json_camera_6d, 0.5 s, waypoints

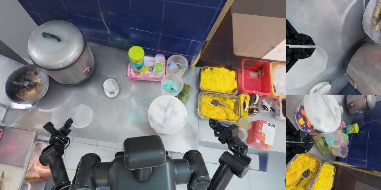R 424 163 1161, -35 -51 78, 91 -38 16, 0. L -538 186 1384, 1 -48 88, 83 -49 -28, 6. Camera 1452, 1 -31 -95
{"right": {"position": [0.424, 0.163, 1.161], "rotation": [-0.219, -0.769, -0.600, 0.910, -0.383, 0.159], "gripper": 0.000}, "left": {"position": [-0.538, 0.186, 1.384], "rotation": [-0.564, -0.726, -0.394, 0.826, -0.492, -0.275], "gripper": 0.006}}

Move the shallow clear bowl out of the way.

{"right": {"position": [0.424, 0.163, 1.161], "rotation": [-0.219, -0.769, -0.600, 0.910, -0.383, 0.159], "gripper": 0.000}, "left": {"position": [-0.636, 0.182, 1.384], "rotation": [-0.605, -0.679, -0.417, 0.795, -0.548, -0.260], "gripper": 0.000}}
